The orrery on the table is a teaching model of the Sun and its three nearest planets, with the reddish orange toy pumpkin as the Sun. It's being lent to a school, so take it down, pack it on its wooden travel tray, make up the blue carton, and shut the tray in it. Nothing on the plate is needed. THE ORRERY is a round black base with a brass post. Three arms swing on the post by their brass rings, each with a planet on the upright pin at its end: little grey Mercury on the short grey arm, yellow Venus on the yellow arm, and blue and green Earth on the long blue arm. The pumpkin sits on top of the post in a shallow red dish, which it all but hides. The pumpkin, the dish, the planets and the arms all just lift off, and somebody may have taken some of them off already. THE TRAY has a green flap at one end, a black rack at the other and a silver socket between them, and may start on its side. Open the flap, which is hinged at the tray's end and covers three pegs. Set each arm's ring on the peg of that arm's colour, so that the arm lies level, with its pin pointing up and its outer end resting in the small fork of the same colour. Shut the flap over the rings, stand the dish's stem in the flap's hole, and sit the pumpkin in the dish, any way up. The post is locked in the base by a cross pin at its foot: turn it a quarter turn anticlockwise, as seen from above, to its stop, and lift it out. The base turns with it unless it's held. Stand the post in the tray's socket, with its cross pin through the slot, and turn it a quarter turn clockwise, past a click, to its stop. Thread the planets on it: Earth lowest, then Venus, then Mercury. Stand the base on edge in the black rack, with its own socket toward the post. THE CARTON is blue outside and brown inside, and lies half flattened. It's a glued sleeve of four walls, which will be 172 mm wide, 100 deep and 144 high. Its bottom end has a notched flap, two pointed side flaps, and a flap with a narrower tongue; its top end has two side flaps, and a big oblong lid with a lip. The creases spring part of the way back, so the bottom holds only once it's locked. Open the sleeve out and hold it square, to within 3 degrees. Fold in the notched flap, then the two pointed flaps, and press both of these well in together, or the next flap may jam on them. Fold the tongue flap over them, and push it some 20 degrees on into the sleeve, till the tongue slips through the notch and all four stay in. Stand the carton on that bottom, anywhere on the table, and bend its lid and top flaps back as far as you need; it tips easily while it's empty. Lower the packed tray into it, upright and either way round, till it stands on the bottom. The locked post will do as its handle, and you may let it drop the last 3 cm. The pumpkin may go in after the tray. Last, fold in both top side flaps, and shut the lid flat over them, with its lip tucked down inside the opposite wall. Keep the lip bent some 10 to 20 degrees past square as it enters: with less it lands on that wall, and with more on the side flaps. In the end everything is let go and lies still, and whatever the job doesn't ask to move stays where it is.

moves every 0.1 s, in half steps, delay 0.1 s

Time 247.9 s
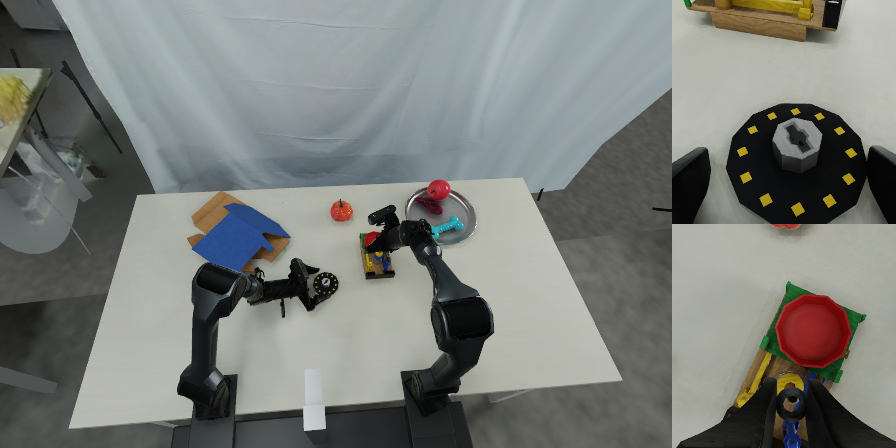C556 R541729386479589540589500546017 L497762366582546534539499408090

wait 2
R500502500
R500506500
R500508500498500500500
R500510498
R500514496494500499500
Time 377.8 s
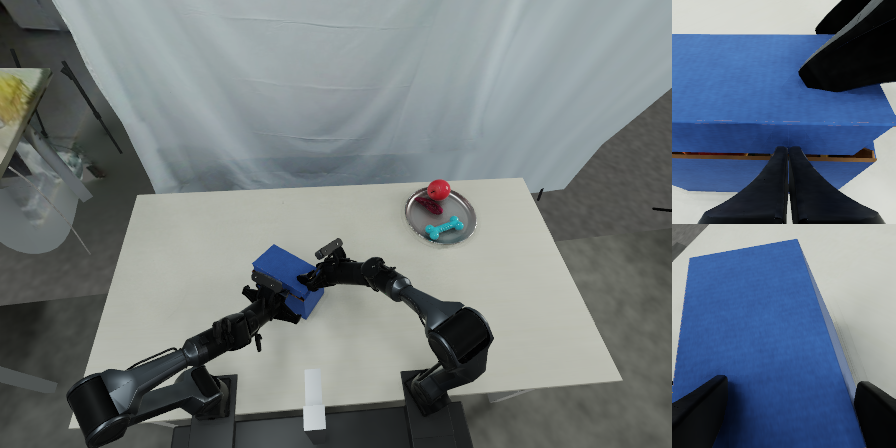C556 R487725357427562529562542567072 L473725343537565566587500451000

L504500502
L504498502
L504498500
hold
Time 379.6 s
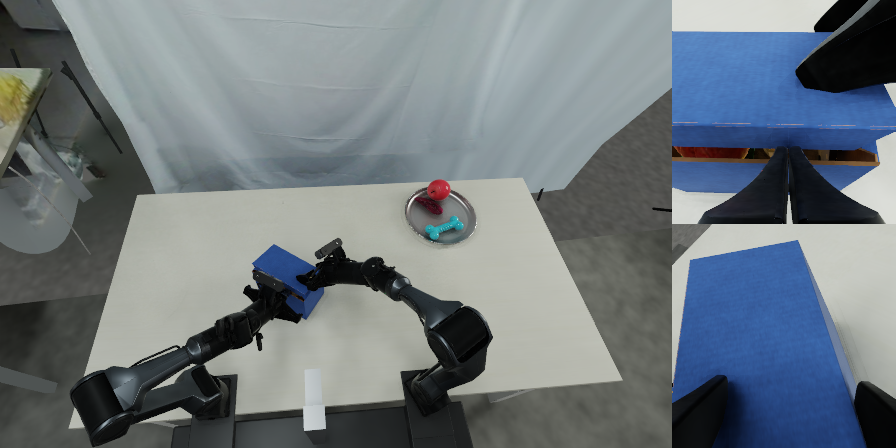C556 R486725357426561529561543567072 L473726343537566566587500451000

R504516498 L497502494
R504520496 L497502492
R506524497 L491494487
R507528495 L486490481
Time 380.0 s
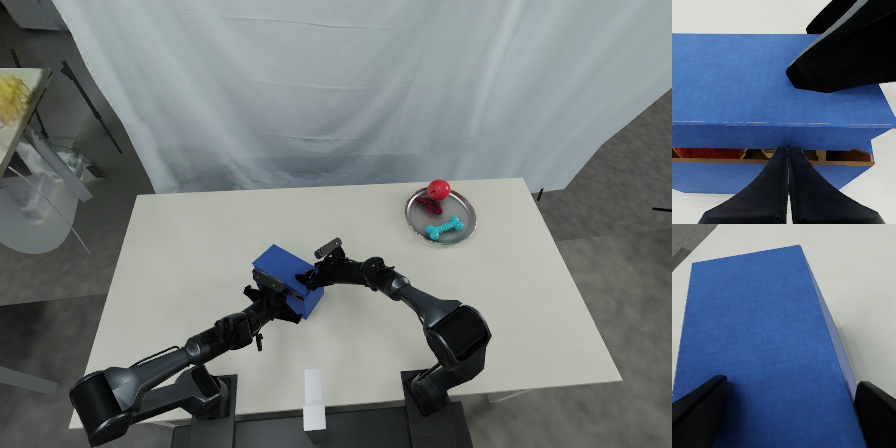C556 R485725358425559529560543567073 L474725343538565566587500451000

R509534495 L477480470
R511538495 L471478465
R511540493499500494500 L471478465496498504500
R513536493499500494500 L478490476496498504500
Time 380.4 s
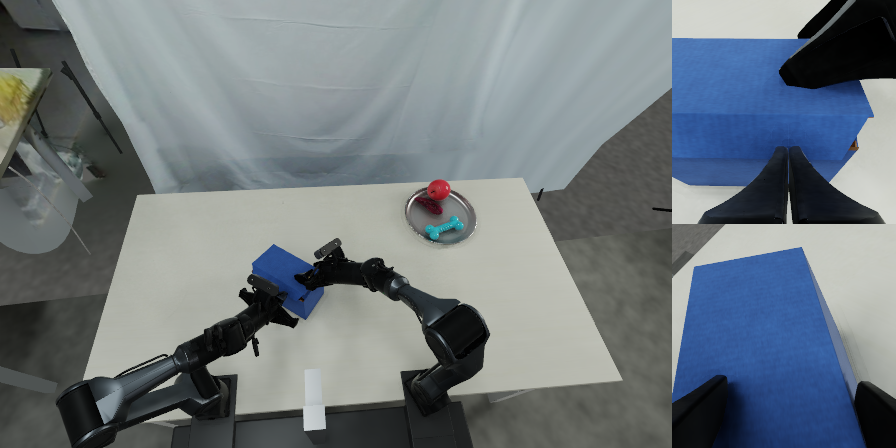C556 R485726358424558529559544567073 L471720338539564567587499450000

R513534493499500492500 L482494480
R515534493497500492500 L484494480
R515534493497500492500 L484492480
R515534493497500492500 L484494482
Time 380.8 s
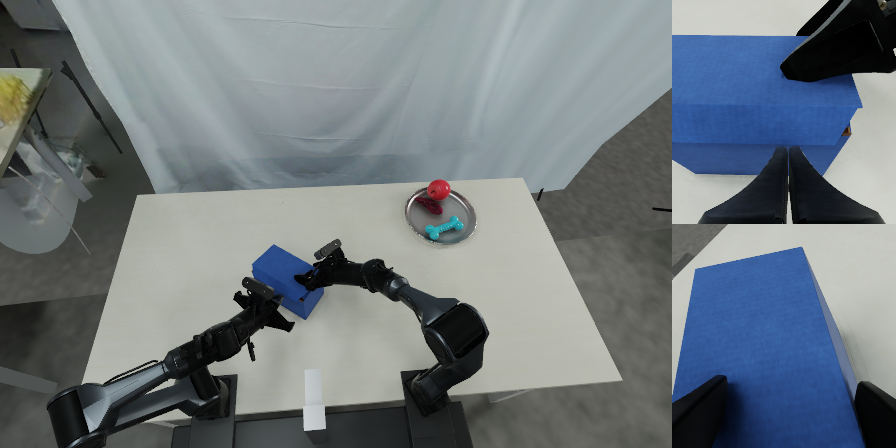C556 R485727358424558529559544568073 L469718335539564566587499450000

R512530495497500492500 L483496484
R510522497499500494500 L483496484
R508512501 L485496485
R506510501 L487498487
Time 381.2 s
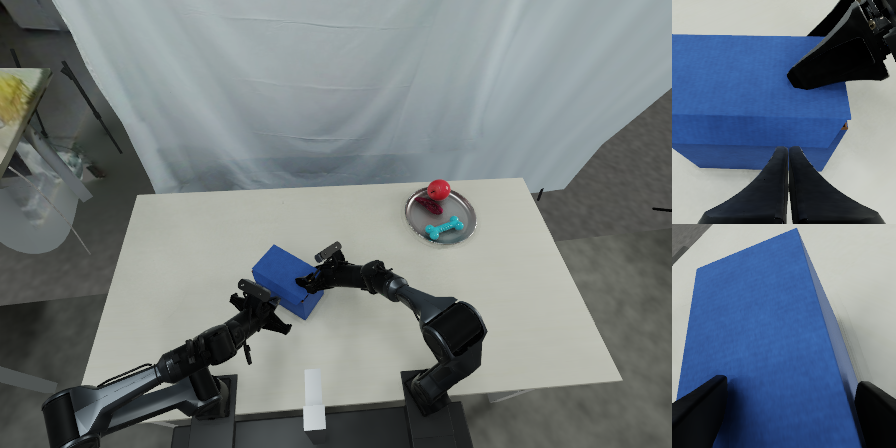C556 R486729357425560528560544567073 L468716333538564566587499450000

R506508501 L489502491
R506508503 L491504493
R504506502 L492506495
R504506502 L492506495
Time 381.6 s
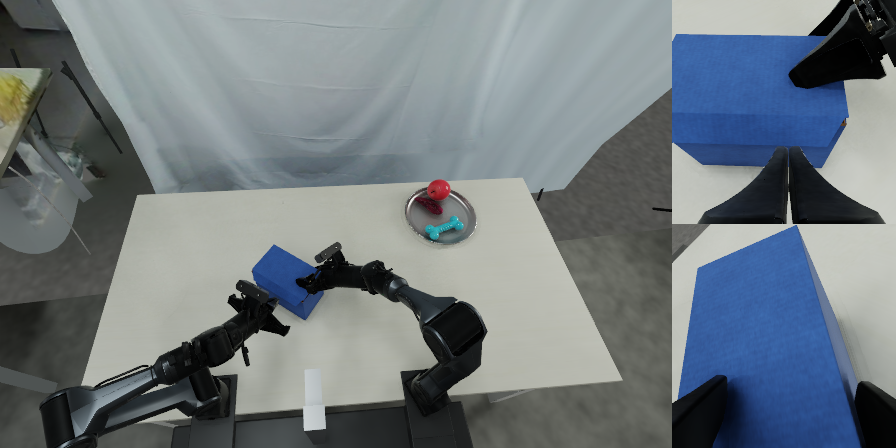C556 R486730357425560528560543567073 L468716333538564566587500450000

R504504502 L492506497
R504504502 L492506497
R502504500 L494506497
L496504500
